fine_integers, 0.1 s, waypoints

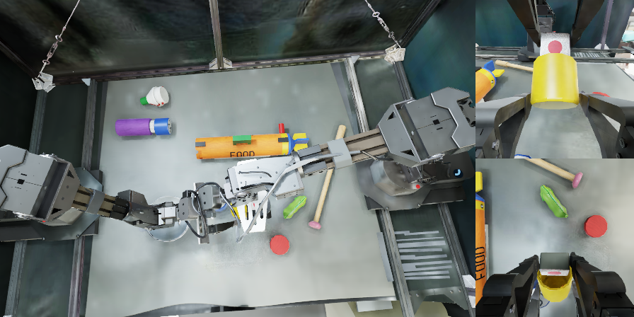R -68 -78 153, 0 -22 -98, -100 1 0, 37. L -69 -18 96, 2 -100 -9, -100 -2 1, 52. Camera -181 -17 835, 32 -1 -95, -9 -100 -1
-6791,-7764,15251,20921,-21114,2316,3683,-6850,-1750,9575,12949,-12512,11758,5187

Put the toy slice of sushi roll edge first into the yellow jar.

-6740,-7166,14851,20971,-21019,2302,1956,-6862,-1750,9565,12953,-12536,11741,3598
